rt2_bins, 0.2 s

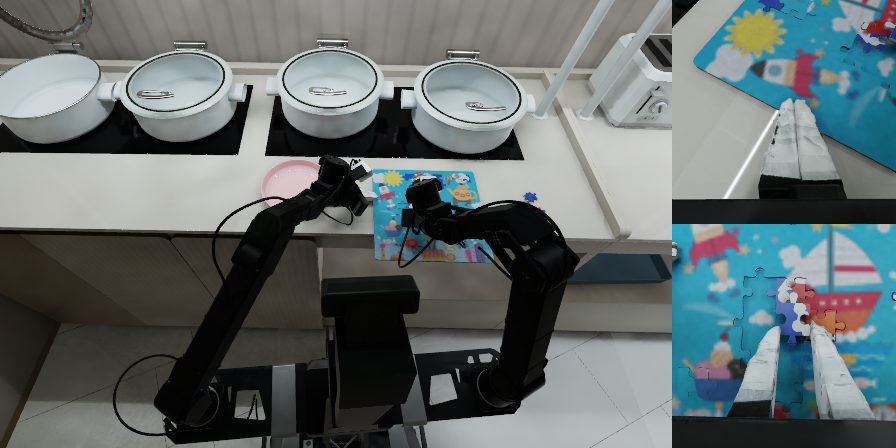R 413 -207 29, 67 -4 -74, -8 -100 -1, 26. L 489 -102 15, 36 -79 -50, -91 -41 -1, 0. Camera -113 44 809, 54 -4 -84, -6 -100 0

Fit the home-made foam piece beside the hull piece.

0 128 128 128 128 128 128 205 128 128 128 128 128 128 255
